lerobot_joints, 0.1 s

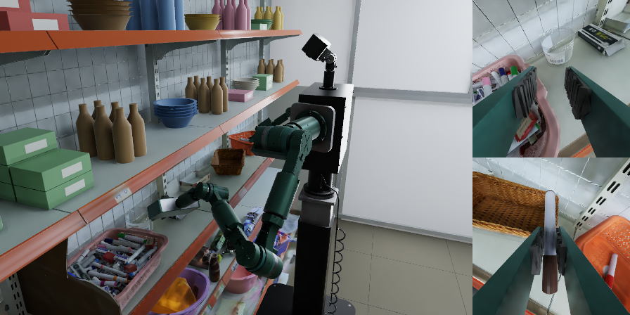R joints 88 -60 -53 -113 -129 -75 147, 458 -566 138, 77 24 -59, 43 -88 21, 15. L joints 94 47 -78 -121 -17 53 -17, 452 461 143, 75 -28 -60, -48 -86 -20, 32. Camera -225 1396 779, 35 -87 -34, -93 -37 0
{"right_j1.pos": 87.9, "right_j2.pos": -59.8, "right_j3.pos": -52.8, "right_j4.pos": -113.0, "right_j5.pos": -129.1, "right_j6.pos": -75.3, "right_j7.pos": 146.9, "right_grip.pos": 19, "left_j1.pos": 94.3, "left_j2.pos": 46.9, "left_j3.pos": -77.9, "left_j4.pos": -120.8, "left_j5.pos": -17.3, "left_j6.pos": 52.5, "left_j7.pos": -16.6, "left_grip.pos": 40}

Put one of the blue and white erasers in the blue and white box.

{"right_j1.pos": 87.7, "right_j2.pos": -60.0, "right_j3.pos": -51.2, "right_j4.pos": -112.6, "right_j5.pos": -129.5, "right_j6.pos": -75.3, "right_j7.pos": 147.3, "right_grip.pos": 0, "left_j1.pos": 95.5, "left_j2.pos": 47.3, "left_j3.pos": -79.8, "left_j4.pos": -120.6, "left_j5.pos": -17.1, "left_j6.pos": 52.9, "left_j7.pos": -18.0, "left_grip.pos": 40}
